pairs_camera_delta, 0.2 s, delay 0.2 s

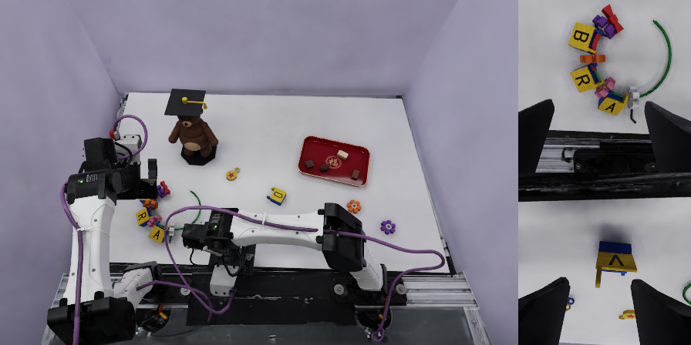R -60 208 881, 6 49 87, -99 -7 10, 56. L -326 46 848, -1 -7 100, 100 -1 1, 87. Camera 949, 0 -52 -86

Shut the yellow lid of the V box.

R: position x=-13 y=-13 z=+1 rotation rx=+3.6 ry=-1.1 rz=+3.8 grip=+1 | L: position x=+0 y=+0 z=+0 rotation rx=-0.1 ry=+0.0 rz=+0.0
